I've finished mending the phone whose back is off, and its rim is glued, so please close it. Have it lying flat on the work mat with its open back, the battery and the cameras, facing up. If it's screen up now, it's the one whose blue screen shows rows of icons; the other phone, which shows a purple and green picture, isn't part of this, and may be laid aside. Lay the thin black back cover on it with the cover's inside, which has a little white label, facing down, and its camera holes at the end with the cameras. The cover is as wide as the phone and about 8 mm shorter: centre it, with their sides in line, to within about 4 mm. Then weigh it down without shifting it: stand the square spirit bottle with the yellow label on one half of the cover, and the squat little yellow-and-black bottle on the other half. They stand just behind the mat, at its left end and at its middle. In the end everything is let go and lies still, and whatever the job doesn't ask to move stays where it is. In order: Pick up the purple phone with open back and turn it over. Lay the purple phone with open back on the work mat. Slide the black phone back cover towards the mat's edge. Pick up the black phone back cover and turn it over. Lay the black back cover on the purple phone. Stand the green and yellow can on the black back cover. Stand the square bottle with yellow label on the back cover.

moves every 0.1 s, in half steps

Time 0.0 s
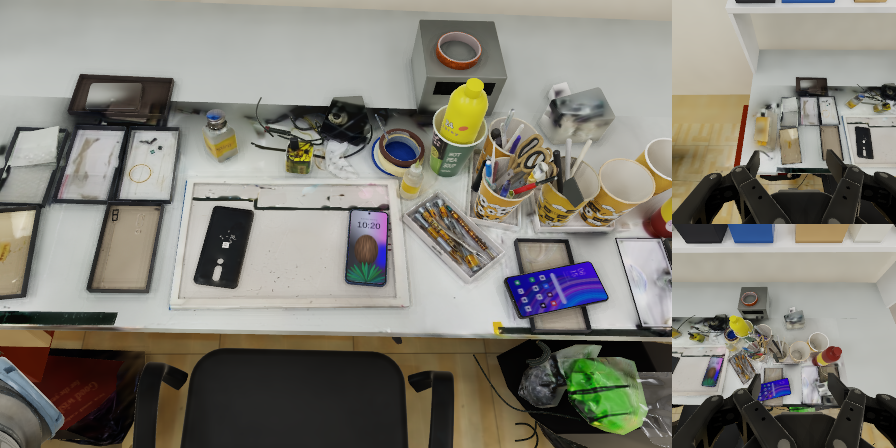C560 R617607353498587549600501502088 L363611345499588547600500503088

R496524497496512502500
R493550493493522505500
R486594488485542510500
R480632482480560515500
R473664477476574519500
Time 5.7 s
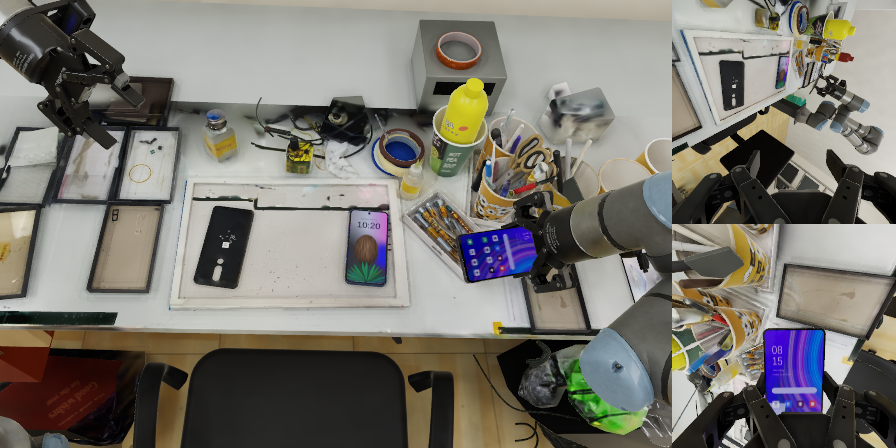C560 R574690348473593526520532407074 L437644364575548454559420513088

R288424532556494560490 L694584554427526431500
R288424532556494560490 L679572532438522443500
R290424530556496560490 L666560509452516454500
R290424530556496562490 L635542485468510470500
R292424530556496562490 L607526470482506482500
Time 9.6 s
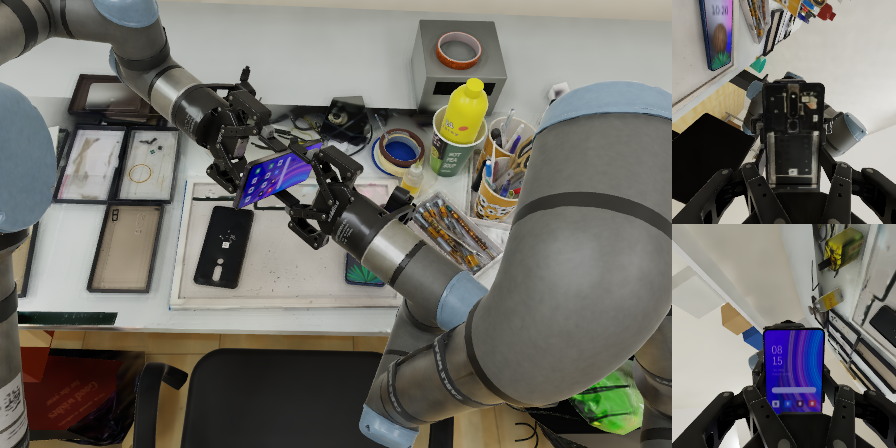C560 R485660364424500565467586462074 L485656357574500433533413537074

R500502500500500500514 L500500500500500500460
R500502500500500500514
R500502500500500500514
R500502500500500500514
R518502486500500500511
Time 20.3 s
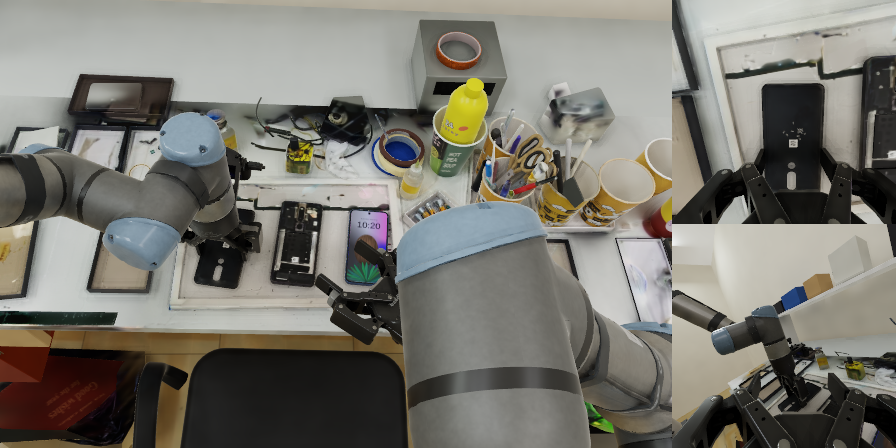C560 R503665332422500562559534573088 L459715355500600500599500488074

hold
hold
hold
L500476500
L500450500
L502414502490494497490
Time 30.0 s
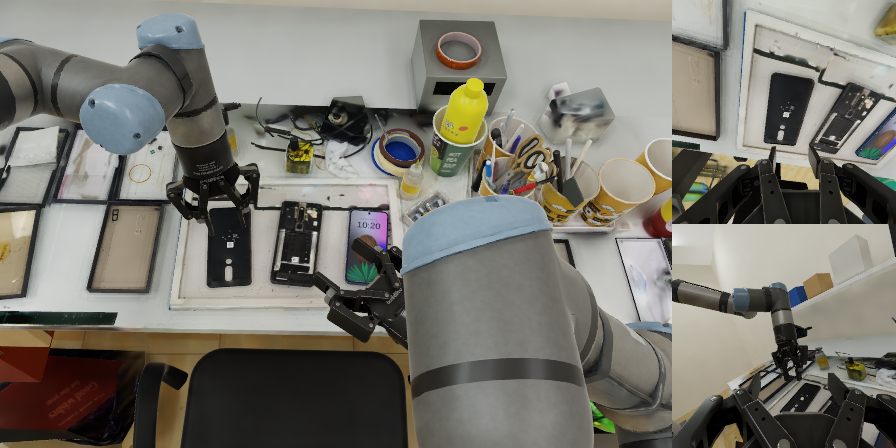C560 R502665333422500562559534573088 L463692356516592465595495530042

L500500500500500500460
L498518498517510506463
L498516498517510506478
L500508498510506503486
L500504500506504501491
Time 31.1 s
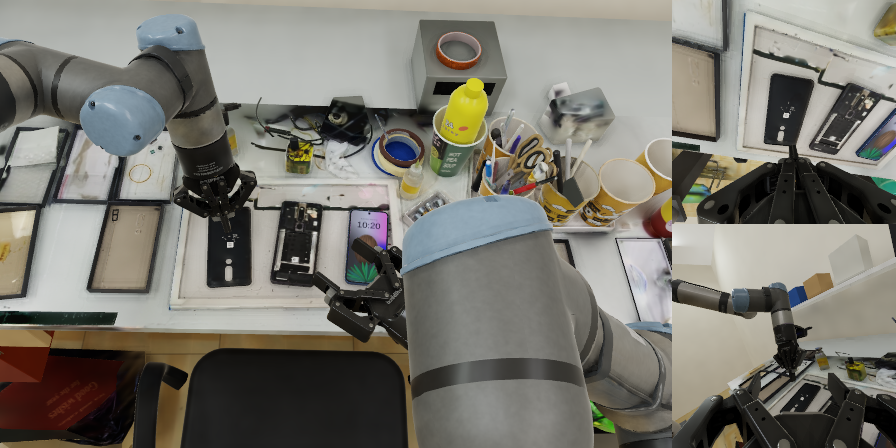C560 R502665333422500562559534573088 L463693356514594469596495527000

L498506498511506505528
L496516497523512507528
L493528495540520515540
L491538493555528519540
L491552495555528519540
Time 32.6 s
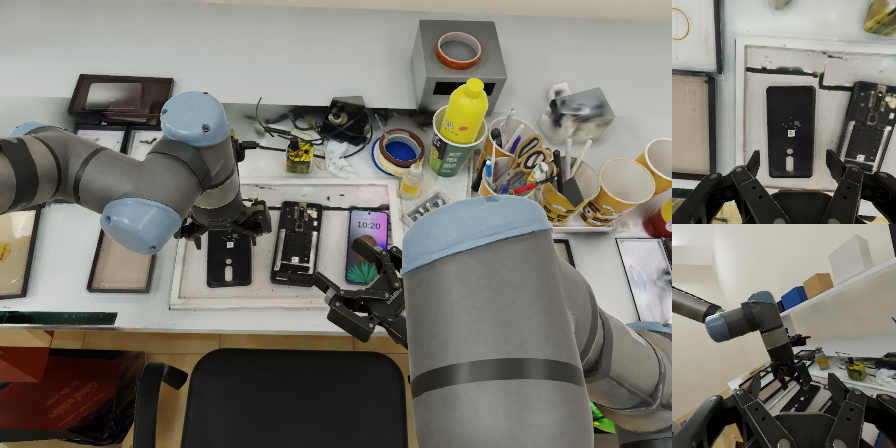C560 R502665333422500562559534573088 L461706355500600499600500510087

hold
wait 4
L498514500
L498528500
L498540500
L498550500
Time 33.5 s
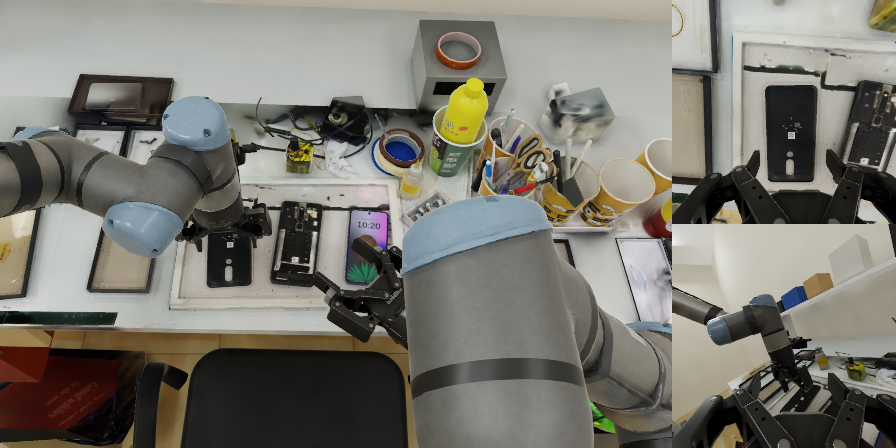C560 R502665333422500562559534573088 L461709355500600499600500510087

L500546500
L500542500
L500530500
L500520498
L500512498
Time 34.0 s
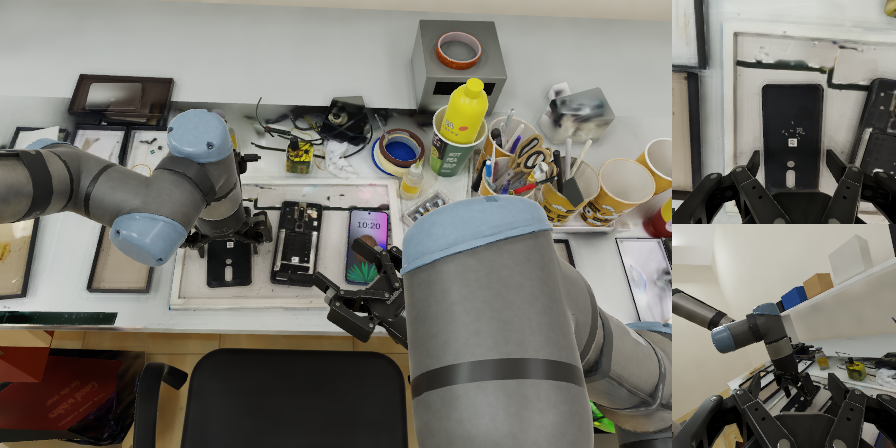C560 R502665333422500562559534573088 L461714355500600499600500510087

L500506498
hold
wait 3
L500500500502502502500
L500502500
L500502500504502501479
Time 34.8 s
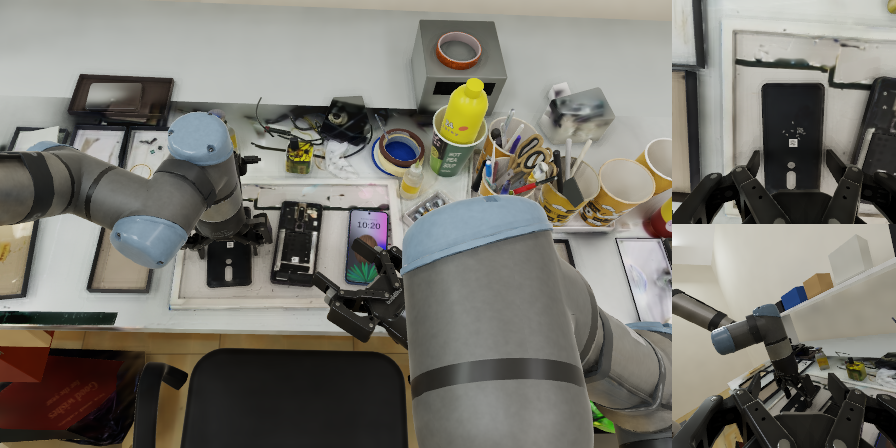C560 R502665333422500562559534573088 L461715355500600499600500510087

L500502500502502502479
L500500500502502502479
hold
L498500500500500500489
L496500499500500500492
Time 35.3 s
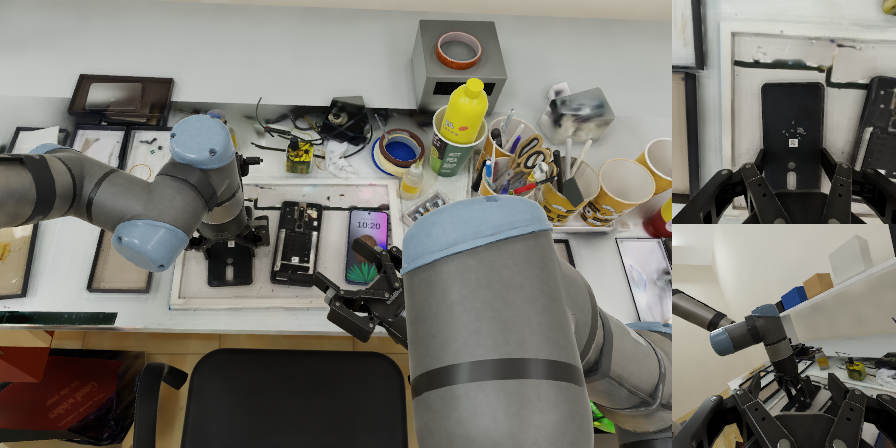C560 R502665333422500562559534573088 L462715355500600501600500509074

L496500499500500500492
L496500499500500500492
hold
hold
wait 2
L498494498494498501490
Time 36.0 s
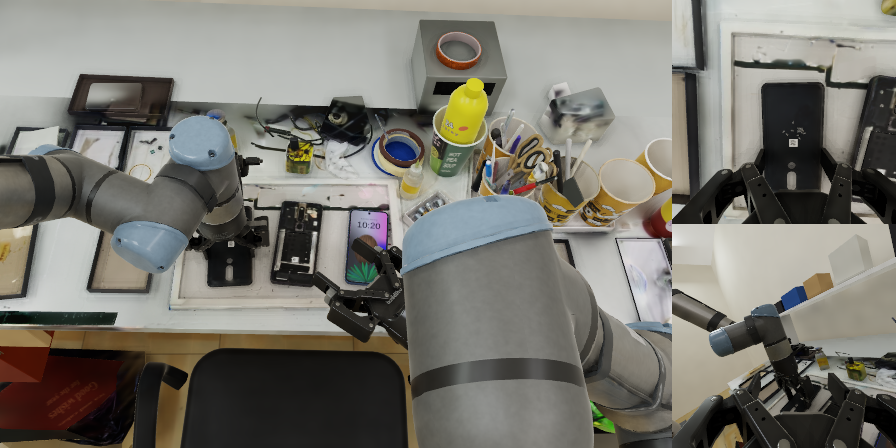C560 R502665333422500562559534573088 L462715355500600501600500508074

L498490498488498500490
L498490482488500500490
L498490470490502499490
L500492448494504499490
L500494432498506498490
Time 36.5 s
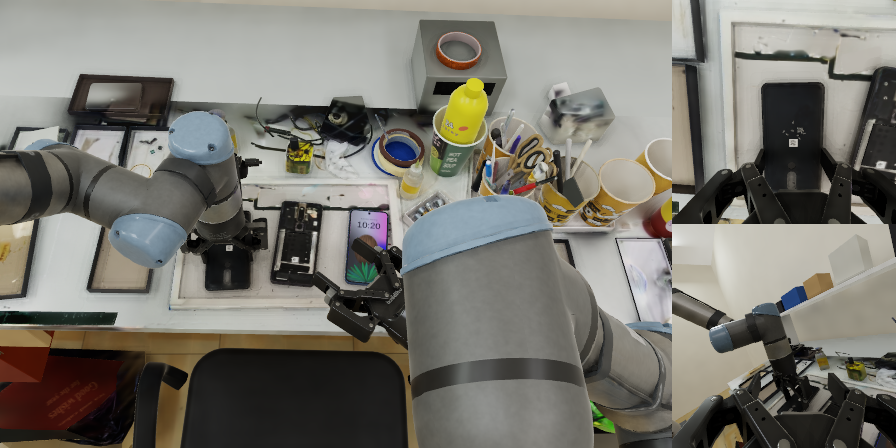C560 R502665333422500562559534573088 L461714352499600496600501508074

L501498423500508500490
L501498423500508500490
L500500437502506500490
L500500452
L500500470
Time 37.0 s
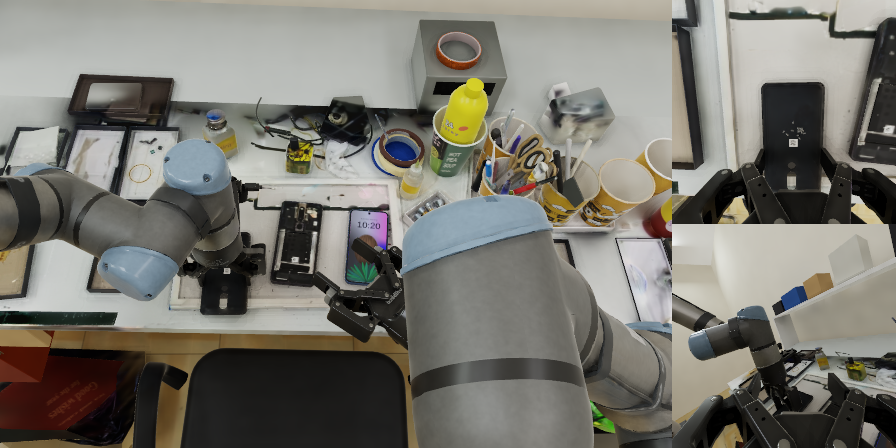C560 R502665333422500562559534573088 L461714342499600497600501504074

L500498482
L499498492500500500514
L500498496500500500514
L500498498500500498514
L500498500500500498514
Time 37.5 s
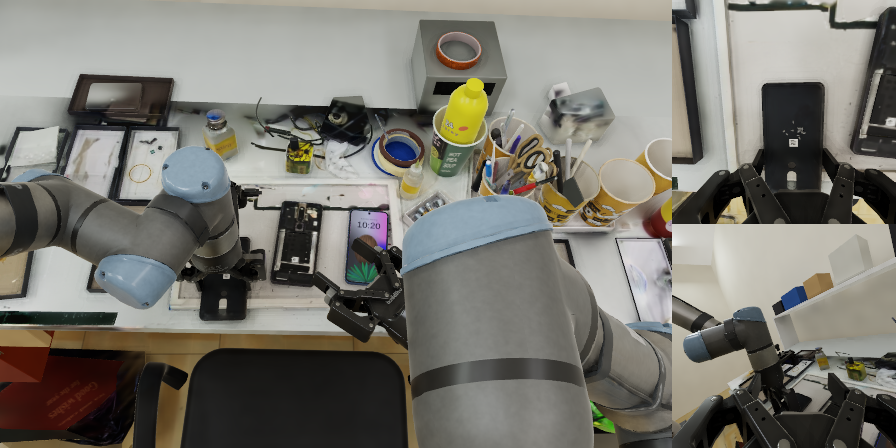C560 R502665333422500562559534573088 L461714340499600497600501504083

L500498500500500498510
hold
hold
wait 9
L500504502504500501500
L500508502508500501500
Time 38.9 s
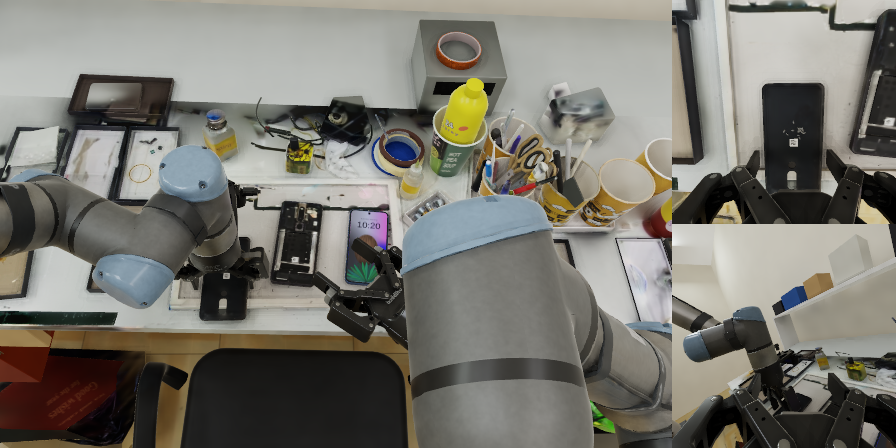C560 R502665333422500562559534573088 L461714340500600497600500504088

L502508502506500501500
L502506500
L502504498502500500460
L500502498502500500460
L500502498500500500460
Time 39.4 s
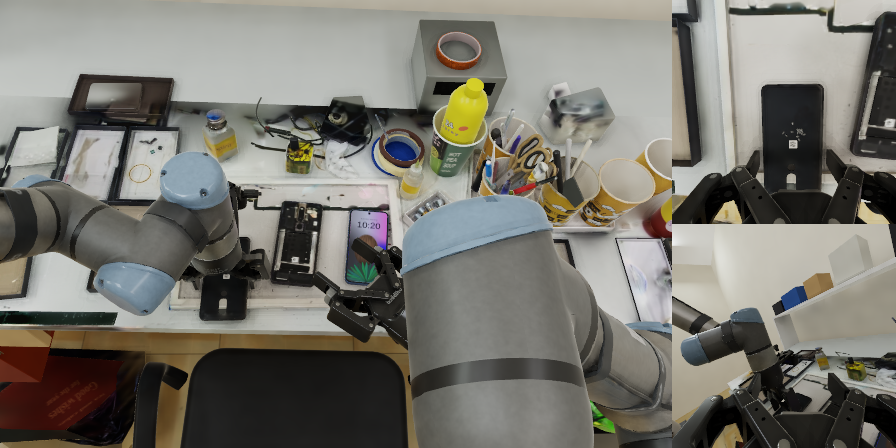C560 R502665333422500562559534573088 L461715340500600500600500504082

hold
L500500498500500500460
L500500498500500500460
L500500498500500500460
L500500500500500500460
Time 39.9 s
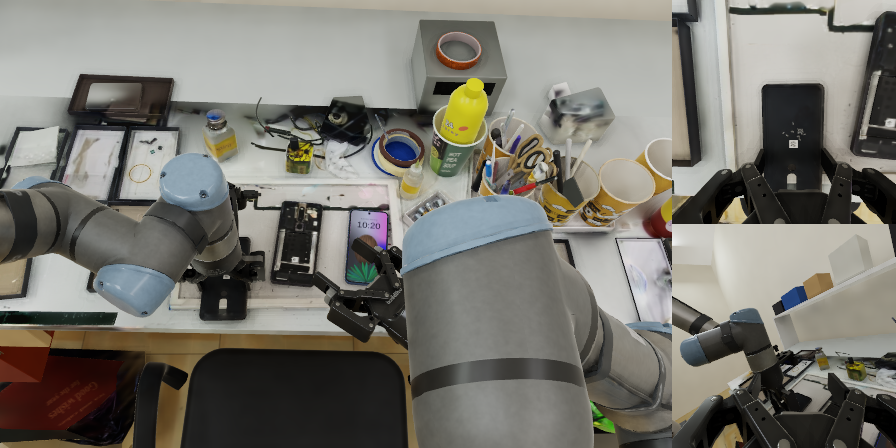C560 R502665333422500562559534573088 L461715340500600500600500504075

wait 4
L500496498
L500490498
L500484498
L500476500
L500480500
L500484502
L500488502
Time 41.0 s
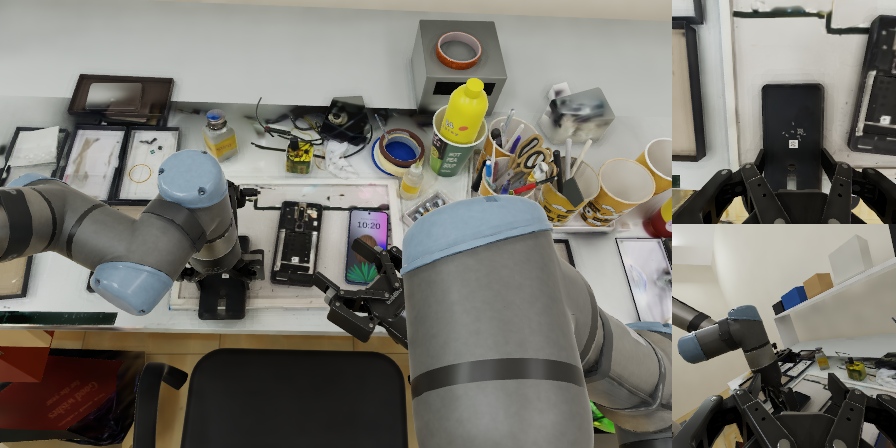C560 R502665333422500562559534573088 L461713340499600500600500504075

L500492502
L502494502
L502496502
hold
hold
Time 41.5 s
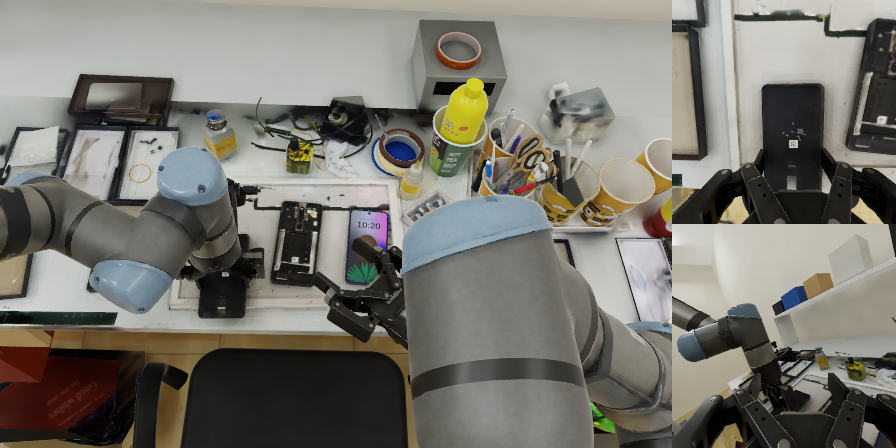C560 R502665333422500562559534573088 L461712340500600500600500504075

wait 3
L498488502
L497474504
L495448511496498499490
L496426517492496499490
L499414522475484493490
L503406528458474487490
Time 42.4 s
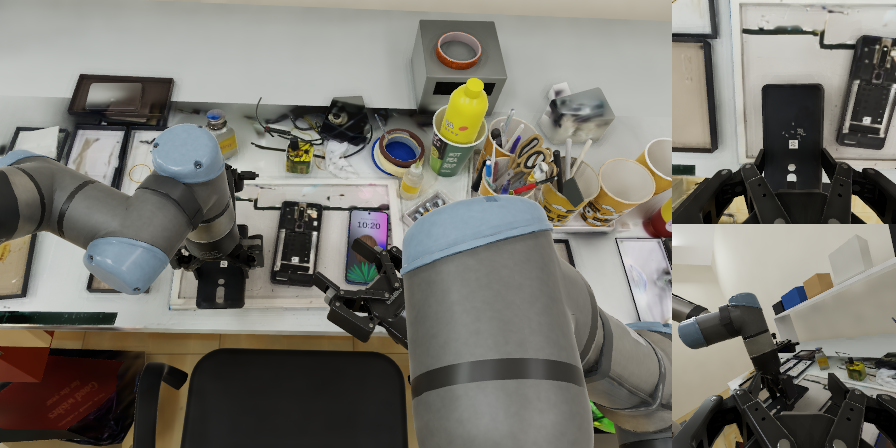C560 R502665333422500562559534573088 L461704342501600496600500506075

L508408531441464481490
L510410533429456479490
L512414533422452475490
L514416532418450476490
L516416534416450474490
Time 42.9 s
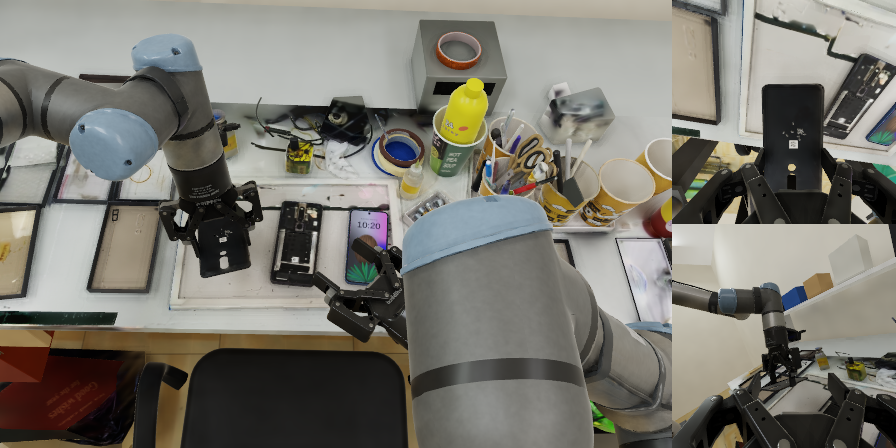C560 R502665333422500562559534573088 L463691346516592463596495528075

L517416536416448474490
R482500514 L517416538414448474490
R463500529 L517416538414448474490
R431500557 L517416540414448474490
R403498579 L515416540416448474490
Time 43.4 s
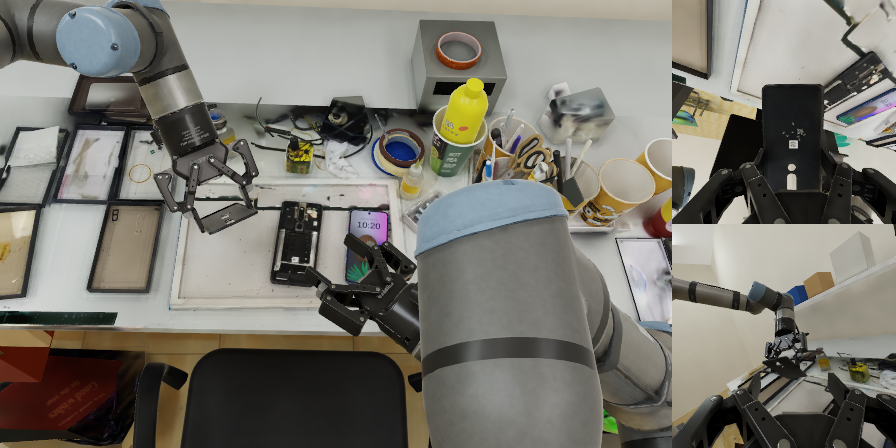C560 R498665336422500562559534573088 L466678351540564435584501554075

R388498591 L515416542416448474490
R381496597 L516416544416448474490
R396496588 L516416544416448474490
R412496573 L516416546416448474490
R440496552 L518420544420452476490
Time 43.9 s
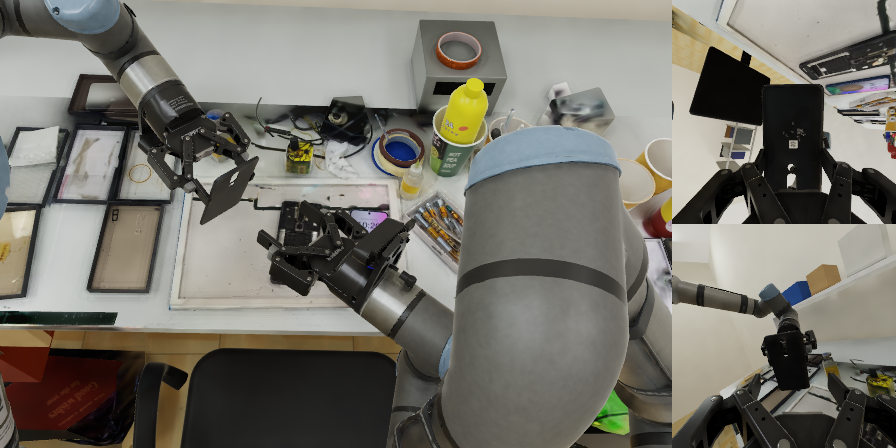C560 R482665348422500562559534573088 L469666357565526429569519570075

R464498533 L517426540425454477490
R480500519 L523446523443466483490
R491500509 L527464509460476489490
R495502505 L522480501477486495490
L516492498488492498490
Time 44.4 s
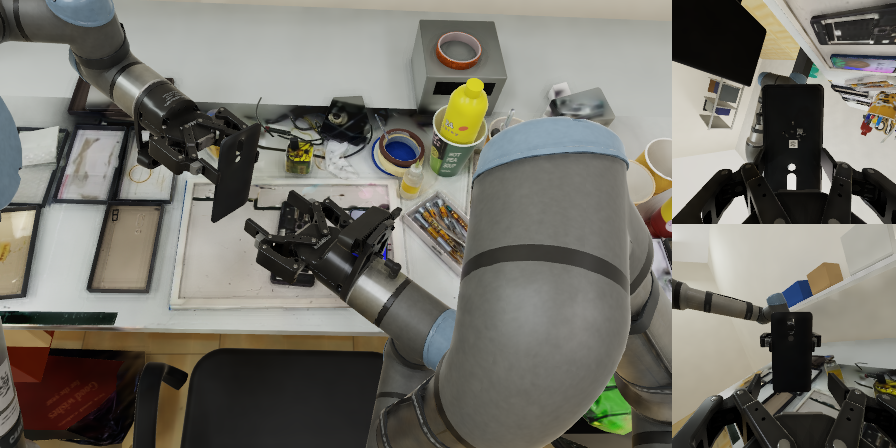C560 R479665351422500562559534573088 L472657360578502437559533574075

L510498497494496499490
L506500497
hold
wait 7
R484500514498498500500
R466500531496496499500
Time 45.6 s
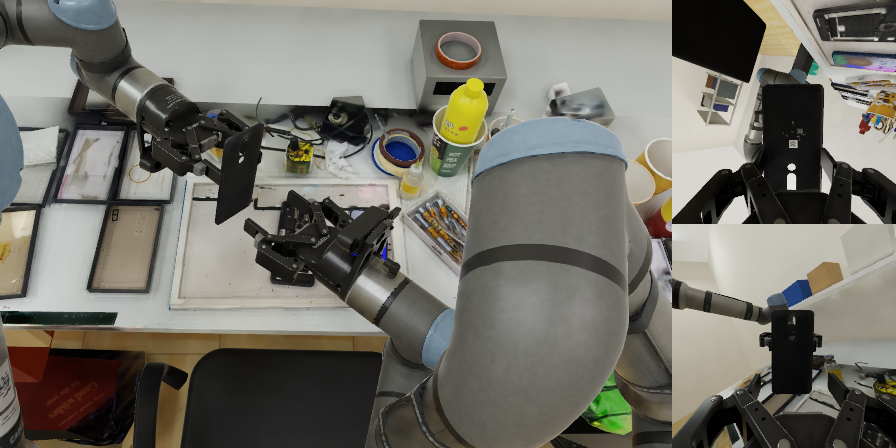C560 R478665352422500562559534574088 L473657359578500438558535574075

R445500547494496497500
R431500559494496497500
R435498557494498499500
R442498550
R460498535
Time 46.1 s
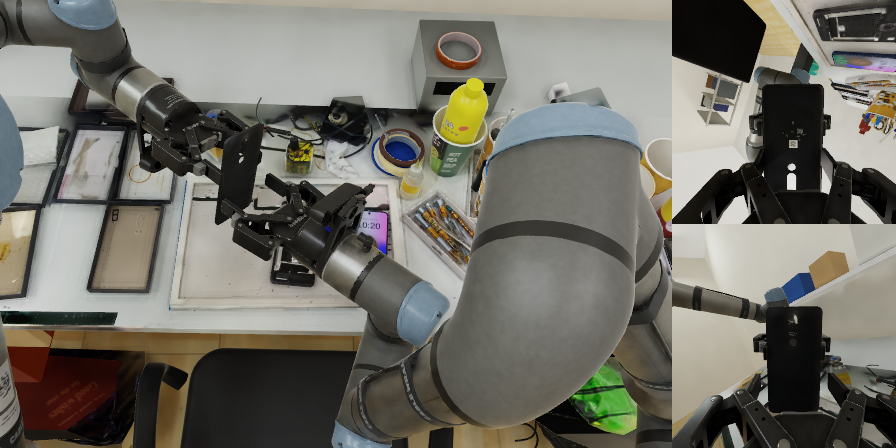C560 R469665359421503561558535573088 L473657359578500438558534574075

R474500521
R485502512500500498460
R493502507500500498460
R496502502500500498460
hold
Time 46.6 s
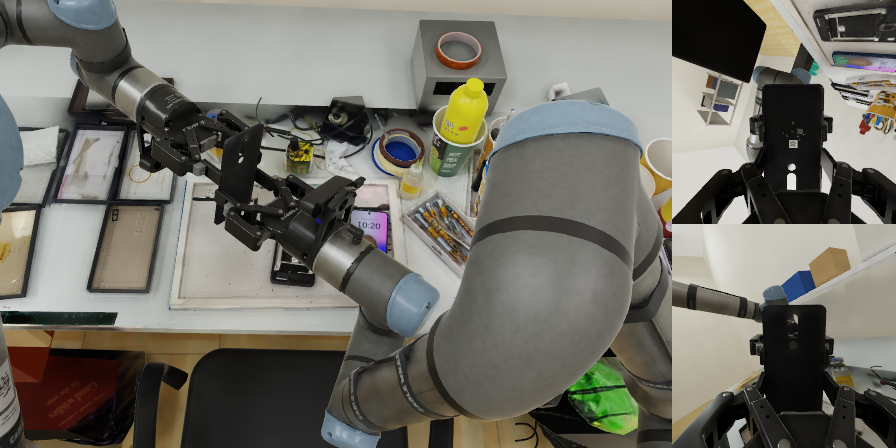C560 R467665361421504561558535573074 L473657359578500438558534574075

R498500500500498500460
R498500500500498500460
R498500500500500500460 L500500500500500500514
L500500500500500500513
L500500500500500500513
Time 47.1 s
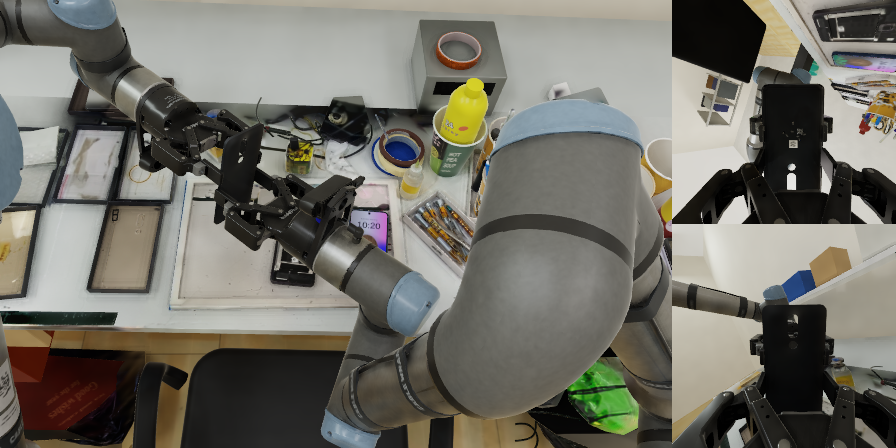C560 R467665361421504561558535573074 L473657359578500438558534574075

L500500500500500500513
L482500514500500500513
L462500531
R514500486 L426504556509504507500
R531502474496500499490 L399506575518506514500
